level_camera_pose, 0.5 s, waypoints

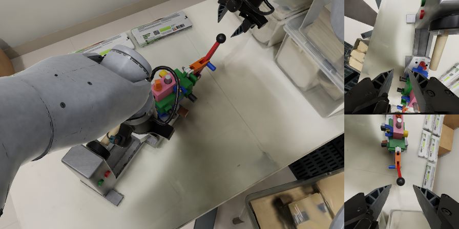R 144 577 557, -33 94 4, -61 -25 75, 51. L -45 624 280, 16 98 10, -85 9 52, 33. Camera 809, 0 89 46, 100 0 0
R536644389467594504439475575051 L489656320516598510415509552033

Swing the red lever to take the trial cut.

R534654389466594504440475576052 L489656320516598510415509552034
